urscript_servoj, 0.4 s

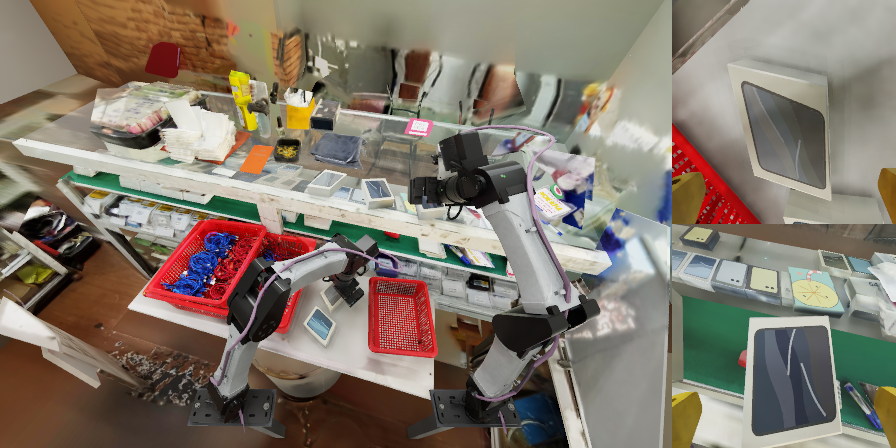R joints 19 102 130 -76 13 14, 409 -208 386, 69 0 -72, 0 -100 0, 94. L joints -46 121 96 -63 -13 1, 311 38 81, 20 12 -97, -71 -67 -23, 94. Camera -111 41 858, 66 1 -75, 0 -100 0
servoj([0.3384, 1.7813, 2.2724, -1.3272, 0.2335, 0.2430]) # right
rq_move(0) # right
servoj([-0.8041, 2.1031, 1.6740, -1.0950, -0.2269, 0.0124]) # left
rq_move(0) # left

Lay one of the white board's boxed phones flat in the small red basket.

servoj([-0.7990, 2.1201, 1.6861, -1.1060, -0.2182, 0.0206]) # left
